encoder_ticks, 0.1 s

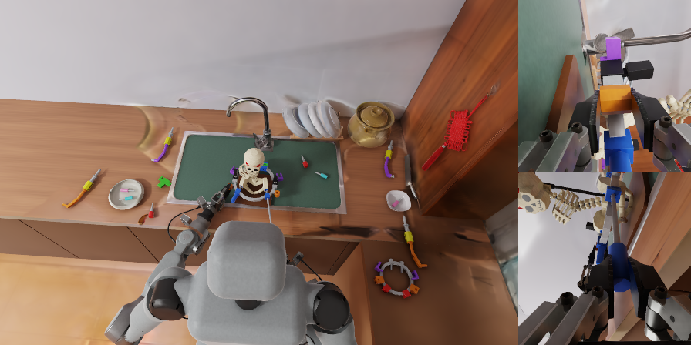R joints -121 70 17 133 79 4 -17, 293 -64 63, 90 44 -5, 3 -18 -98, 16. L joints 77 -55 -17 -113 -118 4 4, 513 137 62, 88 -48 1, 0 0 100, 24. Camera -163 -35 1227, 55 3 -84, 6 -100 0
668,2843,2237,3562,2944,2092,1857,16,2923,1423,1853,764,701,2096,2093,24

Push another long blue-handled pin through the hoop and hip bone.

677,2846,2234,3562,2944,2089,1866,0,2923,1423,1853,764,701,2096,2093,13
